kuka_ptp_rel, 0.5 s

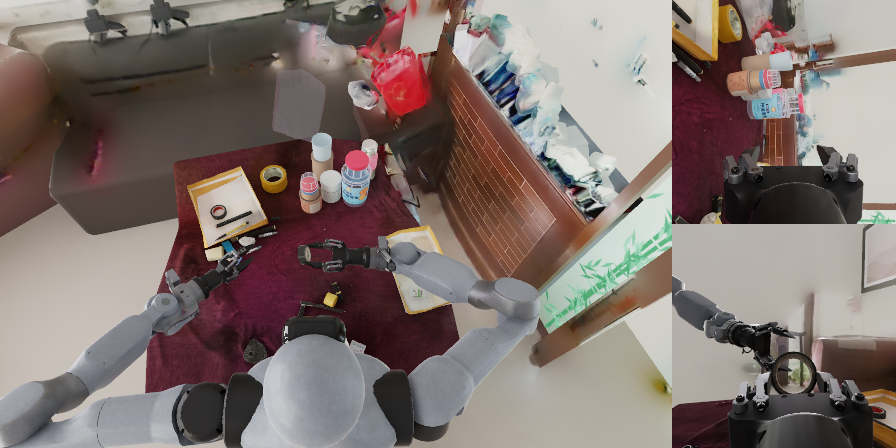R joints 10 41 -70 90 77 27 -46, 459 42 244, 6 100 5, 100 -6 2, 55. L joints 143 -5 -83 -117 -151 14 16, 468 206 247, 70 -69 -19, 6 -20 98, 75. Camera -128 -25 1313, 54 -2 -84, -3 -100 0

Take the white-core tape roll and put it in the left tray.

R: PTP_REL {A1 -8.27, A2 4.99, A3 7.87, A4 -3.04, A5 2.51, A6 5.30, A7 -0.76}
R: GRIP(43.9)
L: PTP_REL {A1 4.63, A2 8.77, A3 7.73, A4 -2.64, A5 -2.24, A6 -7.16, A7 20.88}
L: GRIP(80.1)
